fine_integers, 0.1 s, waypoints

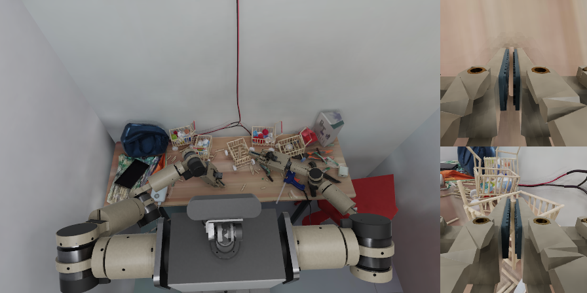R 504 -157 134, 52 82 -24, 85 -52 7, 3. L 392 -4 23, -7 -43 -90, -99 16 0, 3. Camera -147 7 1267, 52 -1 -85, -4 -100 -2
50407,-15719,13356,-18195,-10837,-14783,343,39244,-355,2279,18002,-21106,4128,333

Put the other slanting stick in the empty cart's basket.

50421,-15710,13451,-18182,-10811,-14768,177,39303,467,2181,16307,-19001,6355,0
